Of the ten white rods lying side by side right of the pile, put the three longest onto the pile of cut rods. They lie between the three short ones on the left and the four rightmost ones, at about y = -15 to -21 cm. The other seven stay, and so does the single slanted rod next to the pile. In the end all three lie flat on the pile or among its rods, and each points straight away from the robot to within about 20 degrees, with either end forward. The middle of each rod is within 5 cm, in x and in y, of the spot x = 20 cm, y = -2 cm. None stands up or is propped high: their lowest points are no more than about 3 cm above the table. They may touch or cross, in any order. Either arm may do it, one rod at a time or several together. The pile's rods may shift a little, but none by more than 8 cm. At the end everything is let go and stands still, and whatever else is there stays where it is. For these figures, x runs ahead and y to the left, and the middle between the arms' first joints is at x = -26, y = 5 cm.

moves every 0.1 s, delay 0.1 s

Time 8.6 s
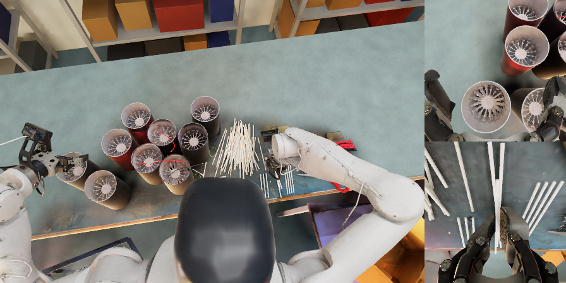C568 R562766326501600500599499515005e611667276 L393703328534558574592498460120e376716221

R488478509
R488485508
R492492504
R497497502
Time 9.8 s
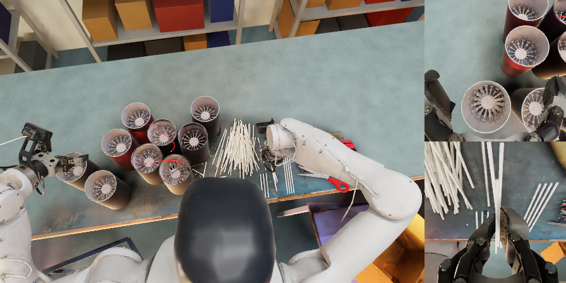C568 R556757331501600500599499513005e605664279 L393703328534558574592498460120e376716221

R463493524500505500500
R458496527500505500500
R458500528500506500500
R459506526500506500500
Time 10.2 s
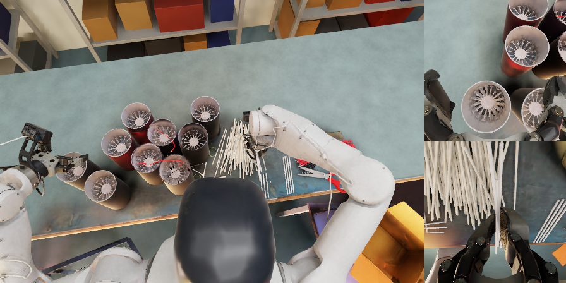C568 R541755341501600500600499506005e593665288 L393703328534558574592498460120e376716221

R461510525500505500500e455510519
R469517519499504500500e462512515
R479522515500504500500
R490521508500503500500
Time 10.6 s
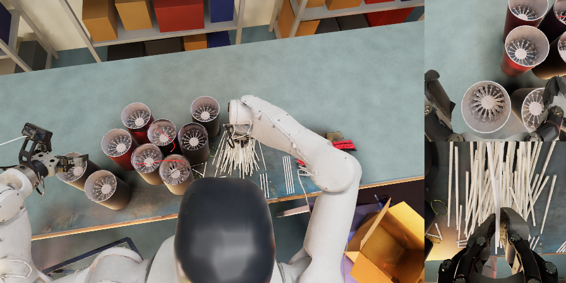C568 R527759351500600500600500499005e578669296 L393703328534558574592498460120e376716221

R496515502
R499507501
R499503500e496498500
Re496497499
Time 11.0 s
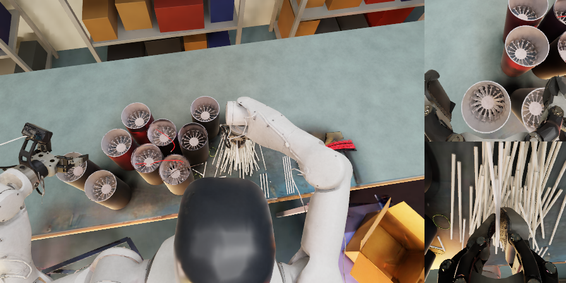C568 R525764352500600500600500497005e575673298 L393703328534558574592498460120e376716221

hold
hold
hold
hold
R500499500500501500529
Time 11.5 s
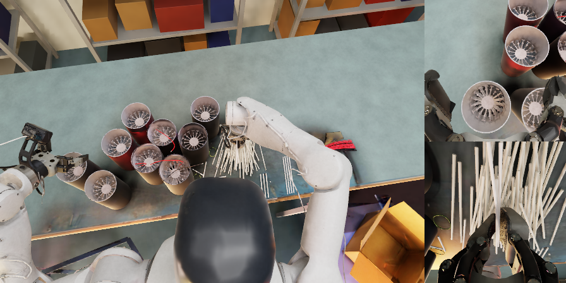C568 R525765352500600500600500497005e574672298 L393703328534558574592498460120e376716221

R500499500500501500530
R500495500500500500520
R501490500
R503481499
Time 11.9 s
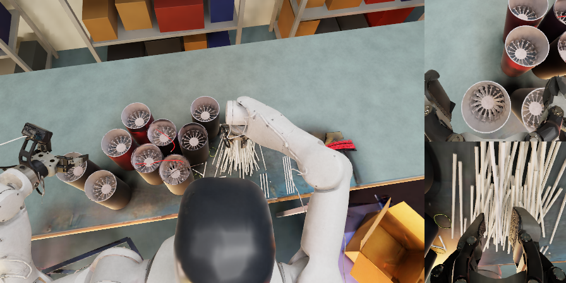C568 R525764352500600500600500496033e574672298 L393703328534558574592498460120e376716221

R505474498e500478491
R511469496e505473488
R517467493
R520470491
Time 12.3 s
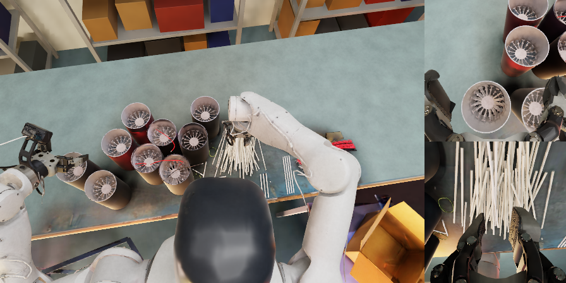C568 R528753350500600500600500497033e576663294 L393703328534558574592498460120e376716221

R522474490
R519483491
R514489494
R508495497e502492494
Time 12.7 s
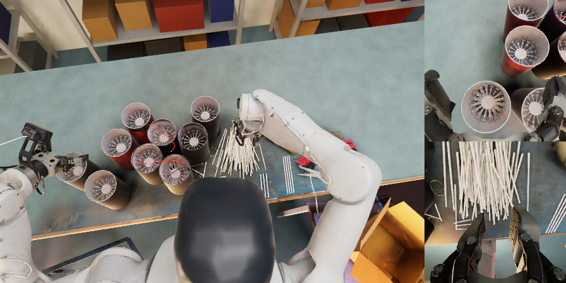C568 R535744346500600500600500496033e582657289 L393703328534558574592498460120e376716221

R504498500e498494497
hold
hold
hold
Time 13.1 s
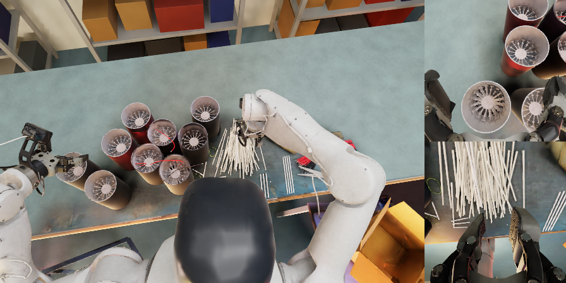C568 R537743346500600500600500496033e582655287 L393703328534558574592498460120e376716221

hold
hold
hold
hold
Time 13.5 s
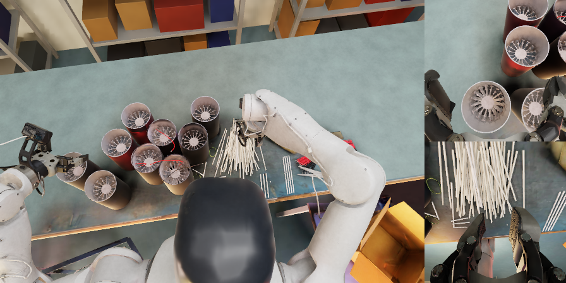C568 R537743346500600500600500496033e582655287 L393703328534558574592498460120e376716221

hold
hold
hold
hold
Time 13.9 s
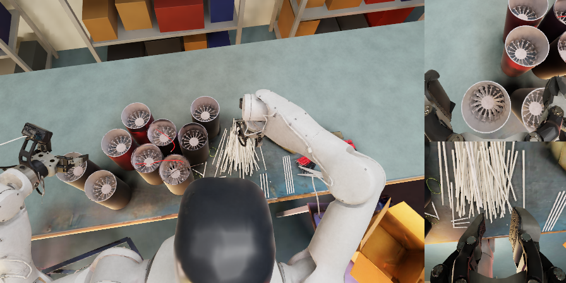C568 R537743346500600500600500496033e582655287 L393703328534558574592498460120e376716221

hold
hold
hold
hold
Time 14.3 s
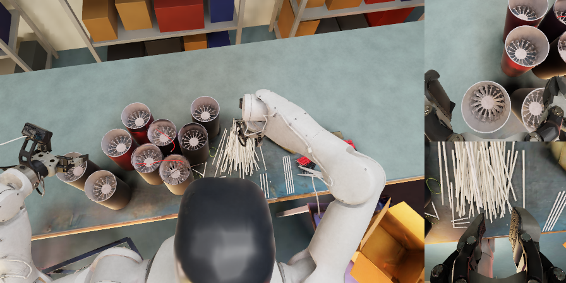C568 R537743346500600500600500496033e582655287 L393703328534558574592498460120e376716221

done
